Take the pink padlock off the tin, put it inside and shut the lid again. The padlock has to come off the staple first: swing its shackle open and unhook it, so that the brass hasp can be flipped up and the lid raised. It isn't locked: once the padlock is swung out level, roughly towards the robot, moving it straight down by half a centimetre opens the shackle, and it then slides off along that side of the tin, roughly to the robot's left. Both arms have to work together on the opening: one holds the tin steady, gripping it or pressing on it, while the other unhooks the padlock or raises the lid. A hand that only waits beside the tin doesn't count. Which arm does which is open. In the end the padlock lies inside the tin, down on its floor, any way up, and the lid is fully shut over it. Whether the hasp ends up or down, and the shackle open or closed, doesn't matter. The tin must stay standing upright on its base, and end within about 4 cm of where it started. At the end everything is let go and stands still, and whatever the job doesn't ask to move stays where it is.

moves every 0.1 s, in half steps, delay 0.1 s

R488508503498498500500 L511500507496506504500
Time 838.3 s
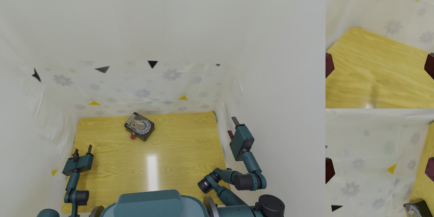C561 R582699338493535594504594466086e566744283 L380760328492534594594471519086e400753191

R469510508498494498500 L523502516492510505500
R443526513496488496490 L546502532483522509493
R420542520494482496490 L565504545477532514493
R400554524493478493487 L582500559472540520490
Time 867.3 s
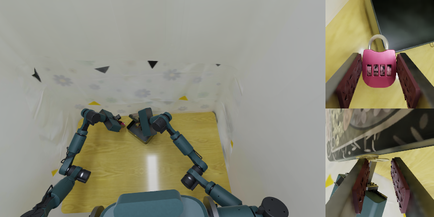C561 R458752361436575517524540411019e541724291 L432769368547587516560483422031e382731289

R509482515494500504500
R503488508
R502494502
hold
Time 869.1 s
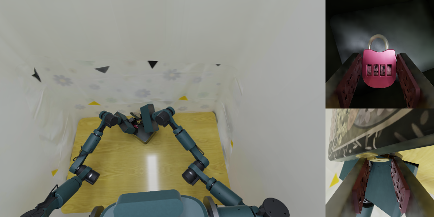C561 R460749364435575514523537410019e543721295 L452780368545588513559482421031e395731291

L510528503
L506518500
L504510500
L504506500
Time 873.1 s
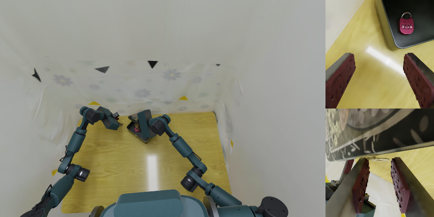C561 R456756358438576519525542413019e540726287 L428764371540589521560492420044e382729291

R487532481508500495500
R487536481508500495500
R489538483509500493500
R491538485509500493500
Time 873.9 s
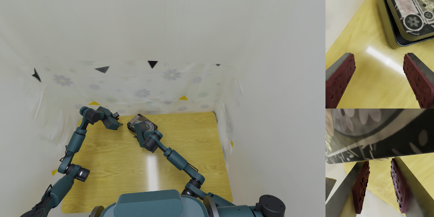C561 R452771352446578531530552420019e538732276 L428764371540589521560492420044e382729291

R498528498513500491500
R500526498515500491500
R500524498513500491500
R500520500511500491500
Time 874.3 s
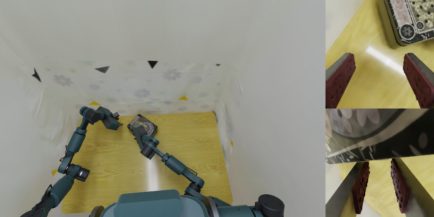C561 R452777352451579538533557425019e538734272 L428764371540589521560492420044e382729291

R500512500508500495500
R500508500504500496500
R500504500e507502507
Re507504507
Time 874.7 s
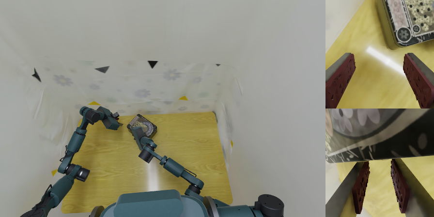C561 R451779352454578543536561429019e537734270 L428764371540589521560492420044e382729291

R502502500500500500514
R500502500500500500513
hold
hold
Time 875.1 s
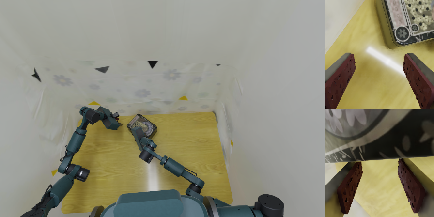C561 R451780352454578543536560429033e538734271 L428764371540589521560492420044e382729291

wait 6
R500498496
R501494492
R501486488
R503478484502500498500
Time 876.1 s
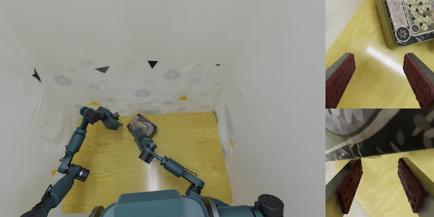C561 R452779350454578543536560428033e538735270 L428764371540589521560492420044e382729291

R512464479508500497500
R518452477510500495500
R532442478515500489500
R546436480519500485500
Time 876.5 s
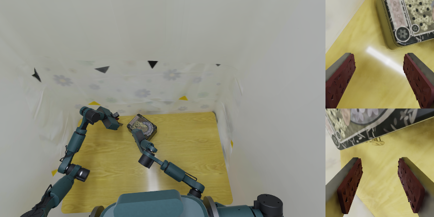C561 R455770346457577548538563432033e539737266 L428764371540589521560492420044e382729291

R546442482519500487507
R545448486519500487507
R533466491513500491500
R520480496508500495500
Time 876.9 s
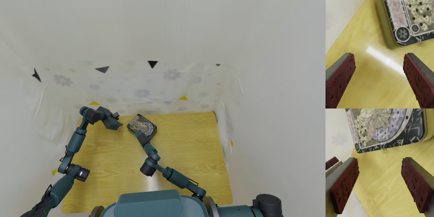C561 R464757343464573558545568442039e541740261 L428764371540589521560492420044e382729291

R510490497
hold
hold
hold
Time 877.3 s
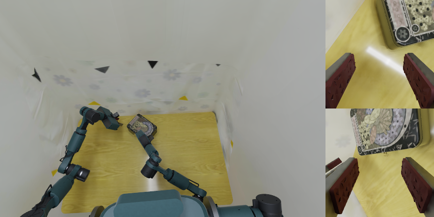C561 R466756342466572560546569444039e541741260 L428764371540589521560492420044e382729291

hold
hold
hold
hold
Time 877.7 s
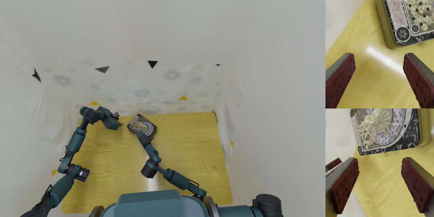C561 R466756342466572560546569444039e541741260 L428764371540589521560492420044e382729291

hold
hold
hold
hold
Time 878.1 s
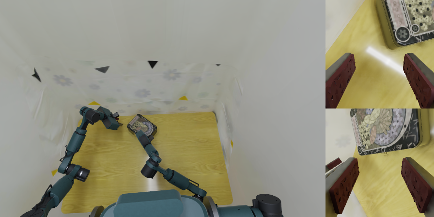C561 R466756342466572560546569444039e541741260 L428764371540589521560492420044e382729291

hold
hold
hold
hold
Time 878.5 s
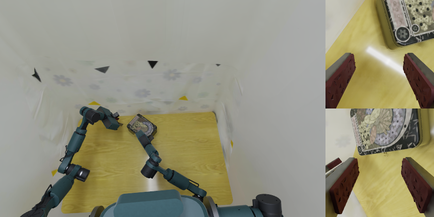C561 R466756342466572560546569444039e541741260 L428764371540589521560492420044e382729291

done
